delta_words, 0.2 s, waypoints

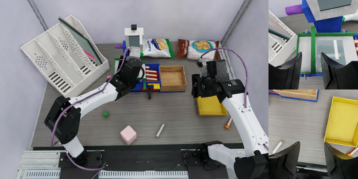R 282 752 407, -9 82 57, 99 2 13, 48. L -61 743 559, -10 31 95, 97 26 1, 36. Camera 964, -2 87 49, 100 2 0

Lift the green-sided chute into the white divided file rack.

R right 0 open 1 L left 11 down 45 away 18 tipnear 2 ccw 1 tipright 2 open 2
